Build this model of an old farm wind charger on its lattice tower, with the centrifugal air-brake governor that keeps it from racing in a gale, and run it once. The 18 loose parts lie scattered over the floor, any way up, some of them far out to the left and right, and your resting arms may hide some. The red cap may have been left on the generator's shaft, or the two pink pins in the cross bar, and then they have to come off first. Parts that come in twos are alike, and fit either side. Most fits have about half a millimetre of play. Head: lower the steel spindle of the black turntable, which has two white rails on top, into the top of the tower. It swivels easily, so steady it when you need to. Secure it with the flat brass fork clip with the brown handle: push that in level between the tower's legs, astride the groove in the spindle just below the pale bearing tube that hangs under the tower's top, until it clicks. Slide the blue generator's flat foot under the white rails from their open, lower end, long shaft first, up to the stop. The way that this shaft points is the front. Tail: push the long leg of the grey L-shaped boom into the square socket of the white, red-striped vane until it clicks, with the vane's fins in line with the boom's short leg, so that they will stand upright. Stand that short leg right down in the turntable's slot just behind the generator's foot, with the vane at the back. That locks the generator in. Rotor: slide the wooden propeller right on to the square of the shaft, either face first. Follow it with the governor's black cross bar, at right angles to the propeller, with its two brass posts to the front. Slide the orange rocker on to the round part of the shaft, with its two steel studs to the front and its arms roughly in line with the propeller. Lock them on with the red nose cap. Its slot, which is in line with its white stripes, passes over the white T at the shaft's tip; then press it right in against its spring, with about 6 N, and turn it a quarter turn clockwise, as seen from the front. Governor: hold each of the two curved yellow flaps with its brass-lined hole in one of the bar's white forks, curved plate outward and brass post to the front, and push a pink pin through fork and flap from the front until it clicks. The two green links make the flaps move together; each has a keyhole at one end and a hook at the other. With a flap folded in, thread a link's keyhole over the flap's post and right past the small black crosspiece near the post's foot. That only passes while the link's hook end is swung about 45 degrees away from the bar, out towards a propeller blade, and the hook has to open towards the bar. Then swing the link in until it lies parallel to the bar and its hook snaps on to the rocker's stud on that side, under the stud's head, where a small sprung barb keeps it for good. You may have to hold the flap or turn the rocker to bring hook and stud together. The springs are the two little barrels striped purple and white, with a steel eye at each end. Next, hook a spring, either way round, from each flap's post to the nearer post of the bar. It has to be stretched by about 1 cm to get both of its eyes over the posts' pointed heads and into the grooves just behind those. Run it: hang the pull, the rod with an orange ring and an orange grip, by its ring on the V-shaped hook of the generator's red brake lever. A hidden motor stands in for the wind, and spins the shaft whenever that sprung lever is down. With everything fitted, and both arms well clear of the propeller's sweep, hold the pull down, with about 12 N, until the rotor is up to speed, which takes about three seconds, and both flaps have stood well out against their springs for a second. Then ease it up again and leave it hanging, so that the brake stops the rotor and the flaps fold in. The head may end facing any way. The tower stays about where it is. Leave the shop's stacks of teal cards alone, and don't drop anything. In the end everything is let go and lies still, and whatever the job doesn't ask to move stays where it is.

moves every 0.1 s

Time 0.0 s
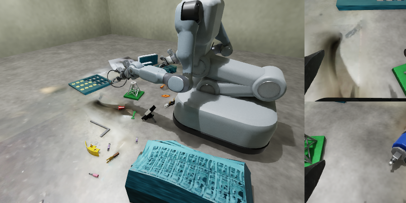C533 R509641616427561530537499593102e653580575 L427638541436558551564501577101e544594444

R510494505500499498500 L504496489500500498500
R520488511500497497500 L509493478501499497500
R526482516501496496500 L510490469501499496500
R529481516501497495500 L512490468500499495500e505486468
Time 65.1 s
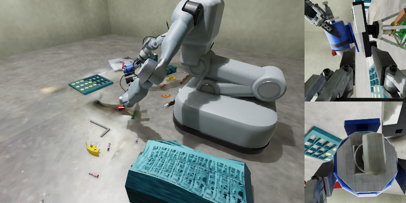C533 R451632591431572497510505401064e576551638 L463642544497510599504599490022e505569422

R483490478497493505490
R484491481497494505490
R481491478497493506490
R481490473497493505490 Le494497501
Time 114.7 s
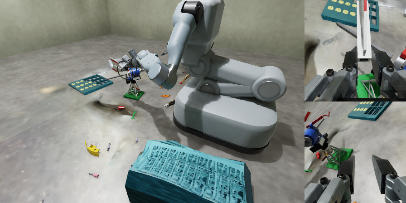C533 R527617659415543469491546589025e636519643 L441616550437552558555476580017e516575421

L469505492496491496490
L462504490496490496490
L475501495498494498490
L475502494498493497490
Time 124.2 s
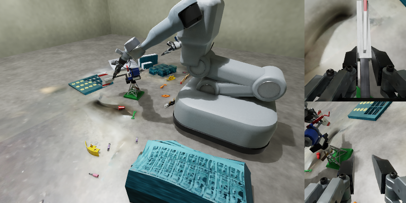C533 R527617659415543469491546589025e636519643 L416643569445583488478499598017e477561492

L506502501
L505502501
L505502501
L505503501
L505503501
L505502501
L505502501
L505502501
L504503501
L502503500
L501503500
L500503500
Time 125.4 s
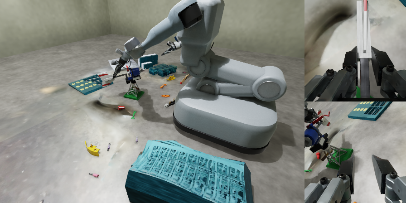C533 R527617659415543469491546589025e636519643 L416643569445583489478499598017e477561492

L500503499e495492500
L499503499e494490500
L499502499
L498502498
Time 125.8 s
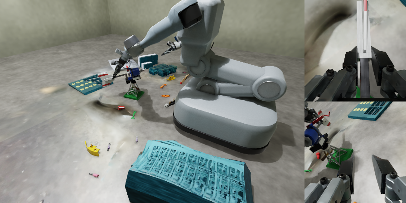C533 R527617659415543469491546589025e636519643 L416643569445583489478499598017e476558492

L499502498
L499502498
L499501498
L499501498
L499501498
L499501498
L499501498
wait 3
L499501503500503500490
L498501508500506500490
L498500515500510500490
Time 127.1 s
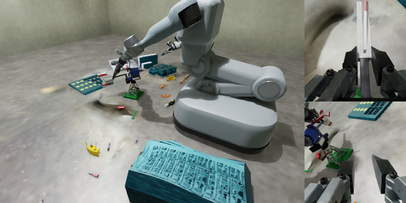C533 R527617659415543469491546589025e636519643 L415644571445583492484499599017e475558492

L498499518500511500490
L499500512500507500490
L500500511500506500490
L500499513500507500490e496492503
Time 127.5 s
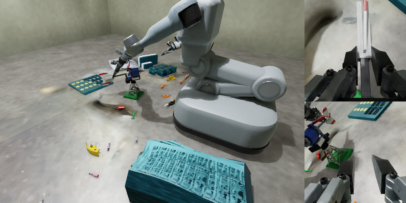C533 R527617659415543469491546589025e636519643 L415644576444583498495499600017e475557492

L500499512500507500490e496491503
L501499510500506500490
L501499507500504500490
L501499507500504500490
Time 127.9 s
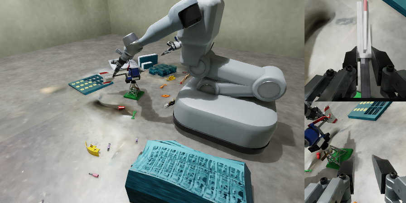C533 R527617659415543469491546589025e636519643 L415644579444583502501499600017e474555493

L501499509500505500490
L501499510500505500490
L501499507500503500490
L501499504
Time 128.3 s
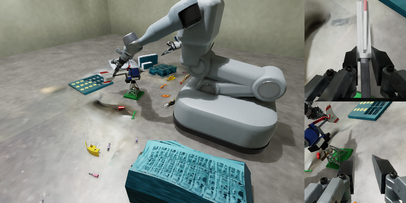C533 R527617659415543469491546589025e636519643 L415644581445583504507499600017e474554493

L501499503
L501499503
L501499503
L501499503
L501499503
L501499503
L501499503
L501499503500501500514
L501499503500501500510
L501499503500501500508
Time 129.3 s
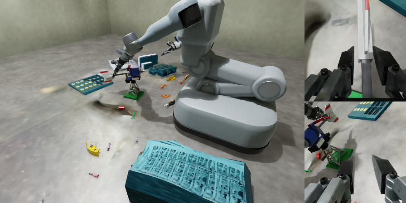C533 R527617659415543469491546589025e636519643 L414644581445583504507499600025e474554493

L502498504
L501498503
L501498502
L500498502
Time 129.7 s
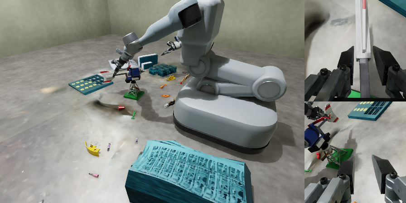C533 R527617659415543469491546589025e636519643 L415644581445583505507499600026e474554493

R505501501500504499500
R510501502499508497500
R518501501498513495500
R520501501498517495500
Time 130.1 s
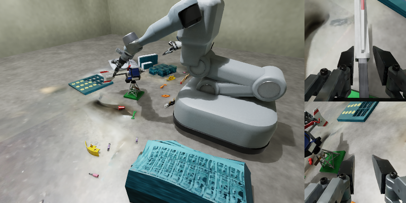C533 R531617662413547483507546589025e642513640 L415644582445583505508499600026e474554493

R522501499498518494500
R521501497498517494500
R521500497498517494500
R521501498498517494500
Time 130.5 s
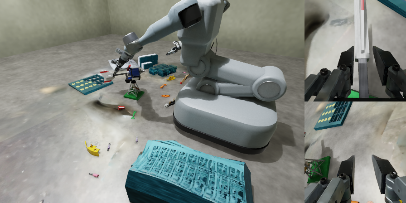C533 R539618664416554503532545583025e650505635 L415643582445583505508499600026e474554493

R521501498498518494500
R521501499498518495500
R520501498498517495500
R521501499498517494500
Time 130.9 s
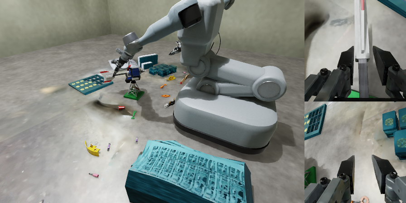C533 R550618667426562526559542568025e655499630 L415643582445583505508499600026e474554493

R520501499497518494500
R520503499497518494500
R520505498497517494500e499493499
R520507498497517494500e497495502
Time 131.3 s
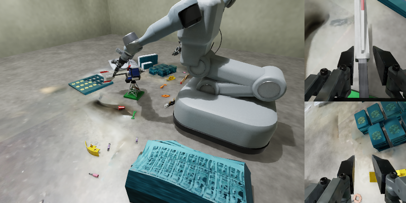C533 R559620668442569542579538548025e656496628 L415643582445583505508499600026e474554494

R521513498496517494500 Le497495500
R520516497495517494500 Le497495501
R520523496494516494500
R519527496493515494500
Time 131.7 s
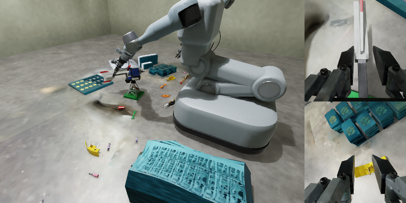C533 R569628668460578549592532523025e654498631 L415643582444583505508499600026e473553494

R511518497496509496500 L501502499
R510518500496508497500 L501502499
R516527499494512496500
R514524499495510496500
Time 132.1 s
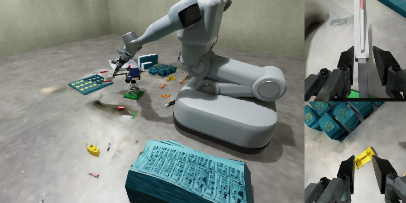C533 R574637667472583548596528506025e651503634 L415644582445583505508499600026e473553494

R513524499495509496500
R516528500494512495500
R514525500495510495500
R514525500495509496500
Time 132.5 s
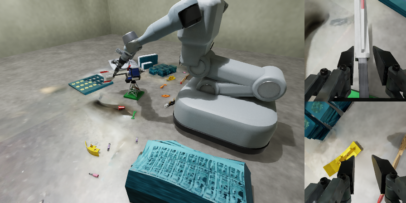C533 R581647666485589544597522490025e646509637 L415644582445583505508499600026e473553494

R517529499494512495500
R515526500495510496500
R514526500495509496500
R519530500494512495500
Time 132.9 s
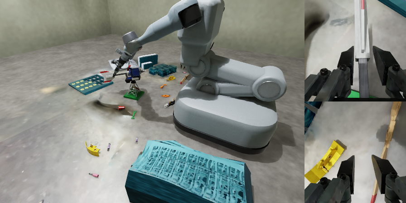C533 R587658665497593537595515473025e642514640 L415644582445583505508499600026e473553494

R515526499495510495500
R514522501495508496500
R513521500495508496500
R512519502497508496500
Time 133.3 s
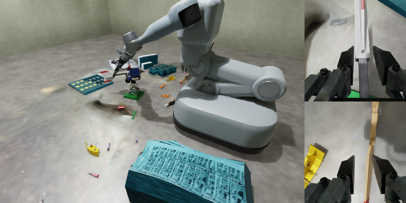C533 R593667665507595530591506460025e638520642 L415644582445583505508499600026e473553494

R509516501497506497500
R508512500498505498500
R507510500498504499500
R505509498498503499500 Le498495501
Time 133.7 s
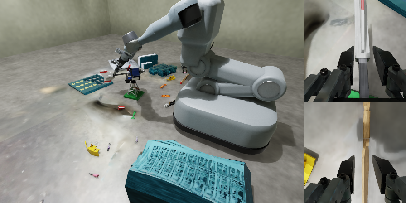C533 R595672665511596526589503454025e638525641 L415644582445583505507499600026e473553494

R506508499498503499500 Le497495501
R504508499498503499500
R504508500499503498500
R504508499499503499500
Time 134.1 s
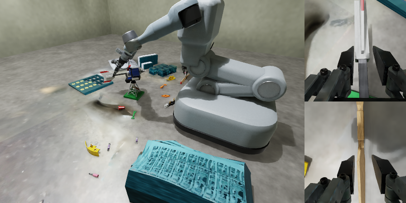C533 R597674664513596524587500451025e639528640 L415643582444583505508499600026e473552494

R503506499
R503503500
R500502499
R499502499
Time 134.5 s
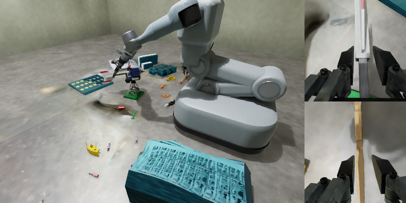C533 R598675664514596524586500450025e639529640 L415644582445583505508499600026e473552494

R499502499
hold
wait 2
R501510504498501501500
R501518507497501502500
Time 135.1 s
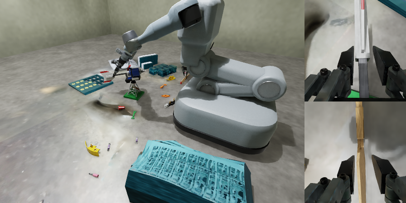C533 R597677664513597522586500450025e639530639 L415644582445583505508499600026e472552494

R504516509
R504513507
R502512505
R502511504500501500500e506515492
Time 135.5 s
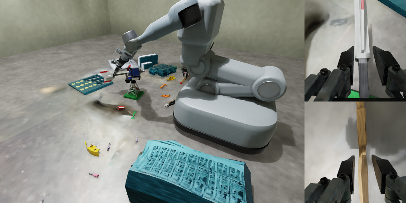C533 R598684667512597521586500449025e638535638 L415644582445583505508499600026e472552494

R502509503e509515490
R503508502
R502507503
R501504503
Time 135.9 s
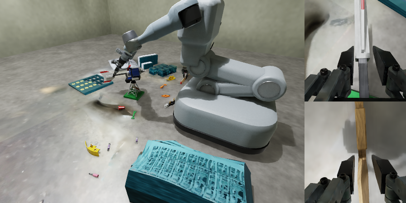C533 R599687668512597520585500448025e640540636 L415644582445583505508499600026e472552494

R500503502e507508493
R500504502e508510491
R502504500
R502503501
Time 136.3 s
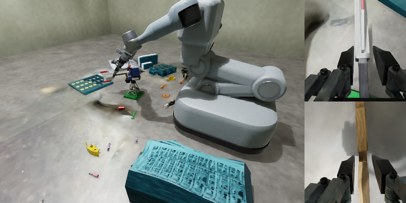C533 R599688668512597520585500448025e642543633 L415644582445583505508499600026e472552494

R500501502500500500475
R500500500499499501475e504503496
R500499501500500500485e504503496
R501500500500500500490
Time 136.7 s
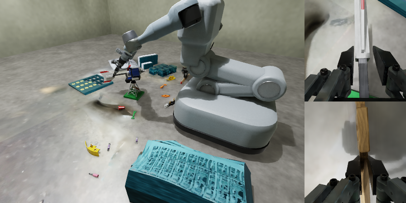C533 R599688668512597520585500448011e643544632 L415644582445583505508499600026e472552494

R499500500500500500490
R500500501500500500490
hold
hold
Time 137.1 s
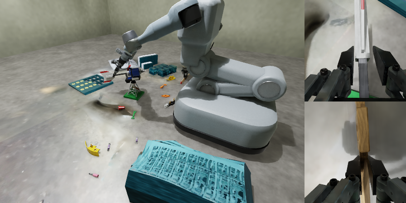C533 R599688668512597520585500448011e642544633 L415644582445583505508499600026e472552494

hold
hold
L507489499
L513479499
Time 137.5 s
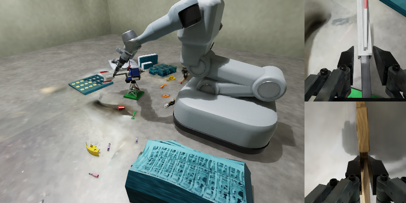C533 R599689668512597520586500448011e643544632 L416643581445583504507500600026e472551493

L526471495505501498500
L536469489510502497500
L536477483512502497500
L538486485513503496500
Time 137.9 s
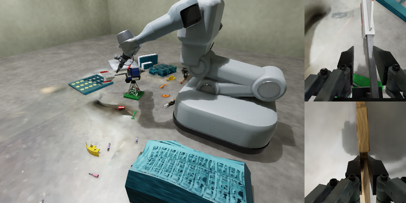C533 R599689668512597520586500448011e643544632 L427631575447583516508486599026e468549475

L534492485512503496500
L532491484512502496500
L533490484512502496500
L531491484511502496500
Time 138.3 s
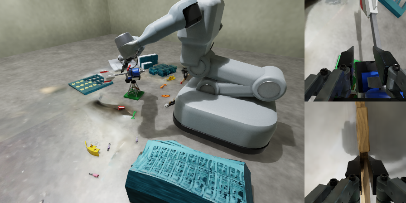C533 R599689668512597520586500448011e643544632 L439627568452582532509469595026e470549455

L531491483511503496500
L531490482512502496500e518503452
L529491482511502496500e519502456
L531491483512502496500
